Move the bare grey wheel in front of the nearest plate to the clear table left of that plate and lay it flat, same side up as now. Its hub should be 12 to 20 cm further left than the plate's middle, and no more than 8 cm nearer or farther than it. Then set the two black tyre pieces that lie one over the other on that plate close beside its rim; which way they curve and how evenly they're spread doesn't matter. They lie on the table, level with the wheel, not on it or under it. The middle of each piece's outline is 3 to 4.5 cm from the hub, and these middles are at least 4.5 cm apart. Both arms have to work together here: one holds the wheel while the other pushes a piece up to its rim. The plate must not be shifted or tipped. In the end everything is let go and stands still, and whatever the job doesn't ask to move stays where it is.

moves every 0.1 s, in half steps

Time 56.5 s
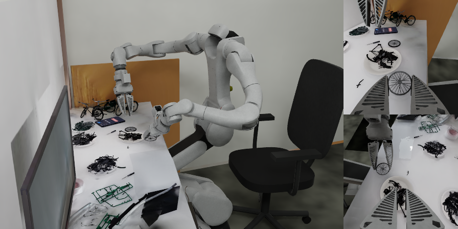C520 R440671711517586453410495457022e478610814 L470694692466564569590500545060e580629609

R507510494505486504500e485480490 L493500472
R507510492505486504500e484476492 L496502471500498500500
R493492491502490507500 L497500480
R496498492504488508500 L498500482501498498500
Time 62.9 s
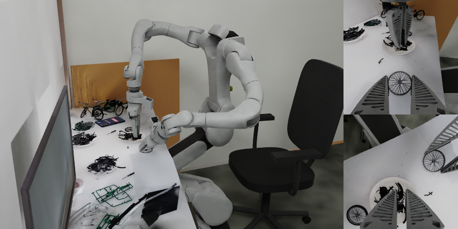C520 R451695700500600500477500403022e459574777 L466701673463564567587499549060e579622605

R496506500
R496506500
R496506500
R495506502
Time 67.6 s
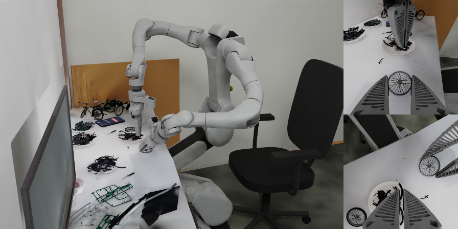C520 R455693696500600500477500403007e459573774 L466701673463564567587500549060e579622605

R522508481
R523508479
R523508479
R523508479
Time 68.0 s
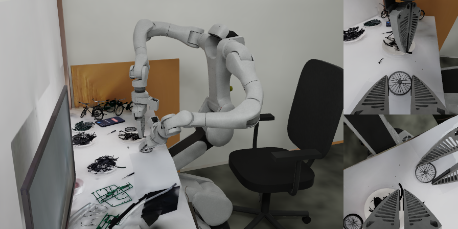C520 R459694692500600500477500403007e459574770 L466701673463564567587500549060e579622605

R522508481
R522508481
R522508481
R521510482
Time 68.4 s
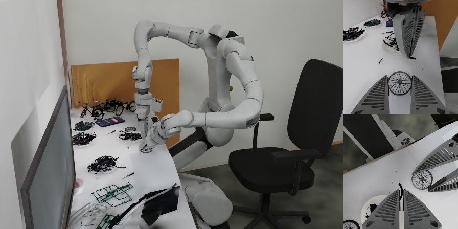C520 R464694688500600500477500403007e459575766 L466701673463564567587500549060e579622605

R519508484
R516508487
R513510488
R511512489
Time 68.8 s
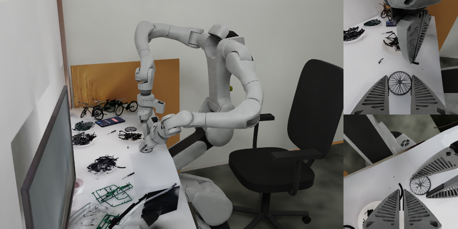C520 R467696686500600500477500403007e459576763 L466701673463564567587500549060e579622605

R509512488
R509510488
R508510490
R503512493
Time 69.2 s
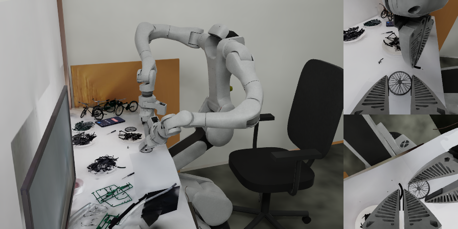C520 R469697684500600500477500403007e460577761 L466701673463564567587500549060e579622605

R501514496
R500514496
R499512497
R498512499
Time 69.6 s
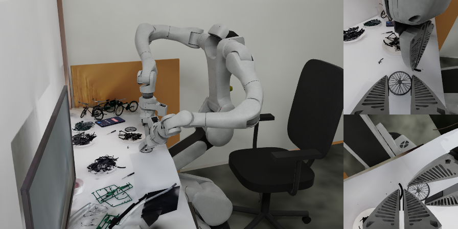C520 R470698683500600500477500403007e460578760 L466701673463564567587500549060e579622605

R496510499
R496512500
R496512500
R495512502
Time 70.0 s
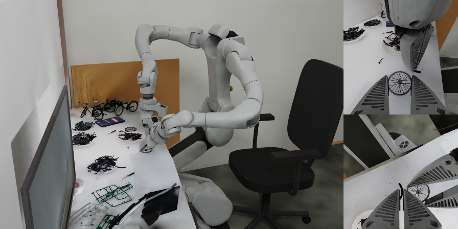C520 R470699683501600500477500403007e460579760 L466701673463564567587500549060e579622605

R492512504
R494512504
R494512504
R494514504
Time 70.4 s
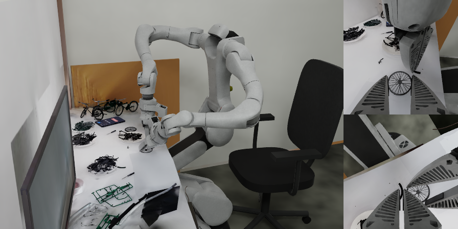C520 R470700683501600500477500403007e460579760 L466701673463564567587500549060e579622605

R494514504
R496512505
R496512505
R494512504
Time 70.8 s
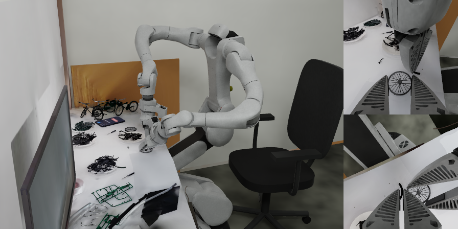C520 R470701683501600500477500403007e460580759 L466701673463564567587500549060e579622605

R494512504
R495512502
R497512503
R496510505
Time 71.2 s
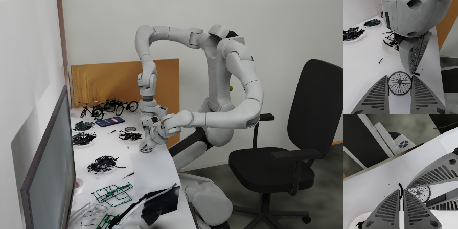C520 R470702683500600500477500403007e460581759 L466701673463564567587500549060e579622605

R494508504
R494508504
R496508505
R497506503
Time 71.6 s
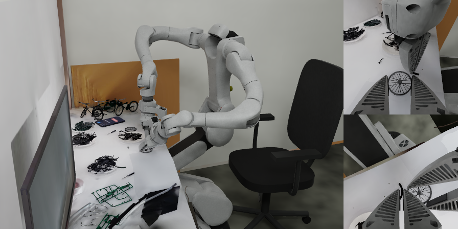C520 R469702683500600500477500403007e460581759 L466701673463564567587500549060e579622605

R497502501
hold
hold
R499500502500500500514
R499500502500500500506
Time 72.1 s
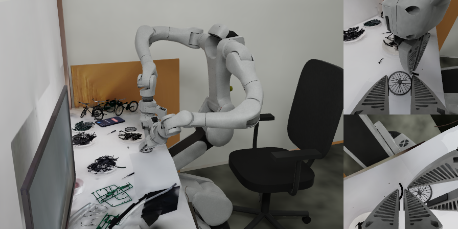C520 R469703683500600500477500403011e460581759 L466701673463564567587500549060e579622605

hold
hold
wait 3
R500494500
R500488500
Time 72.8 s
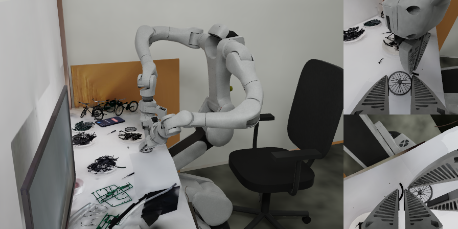C520 R469702683500600500477500403013e460581760 L466701673463564567587500549060e579622605

R500484506
R503482514
R504488518
R504494523
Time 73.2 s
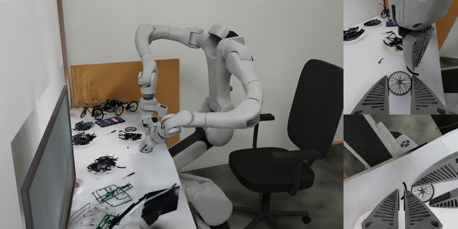C520 R470700686500600500477500403013e460579762 L466701673463564567587500549060e579622605

R503504520
R501508513
R499510504
R498510499
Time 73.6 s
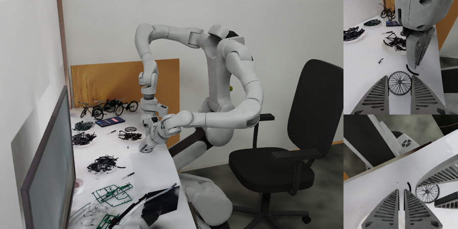C520 R470701688500600500477500403013e459579764 L466701673463564567587500549060e579622605

R499508491
R497506484
R498504482
R503500482
